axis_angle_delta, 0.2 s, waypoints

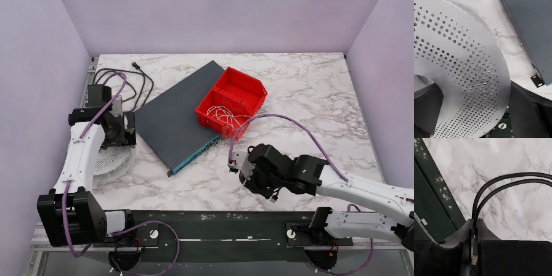R 116 -94 106, 20 47 -86, 91 -40 -1, 6. L 256 326 137, 36 3 -93, 10 -99 1, 77. Camera -164 45 948, 48 0 -88, 0 -100 0

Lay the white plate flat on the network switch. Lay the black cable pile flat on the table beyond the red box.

right position: 0.0 0.0 0.0; gripper: 0.0
left position: 2.1 -0.8 0.8; rotation: 0.18 -0.53 -0.83 2.7; gripper: 3.6
